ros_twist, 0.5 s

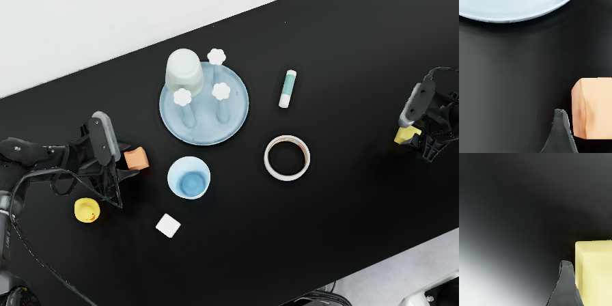R 290 -416 29, 18 13 -98, 58 -82 0, 50. L 468 117 31, -4 -61 -79, -100 9 -1, 49. Camera 226 8 765, 23 -10 -97, -41 -91 0

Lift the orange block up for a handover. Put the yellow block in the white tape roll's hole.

right_twist: {linear: {x: 0.000, y: 0.001, z: 0.000}, angular: {x: 0.00, y: 0.00, z: 0.00}}
right_gripper: {position: 0.050}
left_twist: {linear: {x: 0.001, y: -0.001, z: 0.000}, angular: {x: 0.00, y: 0.00, z: 0.00}}
left_gripper: {position: 0.049}
